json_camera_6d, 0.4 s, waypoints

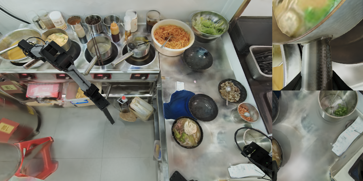R 509 276 591, 34 8 94, 72 62 -31, 98. L -682 -276 1059, -27 -27 93, 67 64 38, 32. Camera 965, 0 -44 -90
{"right": {"position": [0.509, 0.276, 0.591], "rotation": [0.611, -0.777, -0.152, 0.715, 0.624, -0.314], "gripper": 0.098}, "left": {"position": [-0.682, -0.276, 1.059], "rotation": [0.697, -0.717, -0.009, 0.666, 0.643, 0.379], "gripper": 0.032}}

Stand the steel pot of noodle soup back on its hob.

{"right": {"position": [0.510, 0.276, 0.590], "rotation": [0.610, -0.777, -0.153, 0.715, 0.624, -0.315], "gripper": 0.098}, "left": {"position": [-0.649, -0.261, 1.108], "rotation": [0.672, -0.725, -0.148, 0.729, 0.615, 0.301], "gripper": 0.000}}
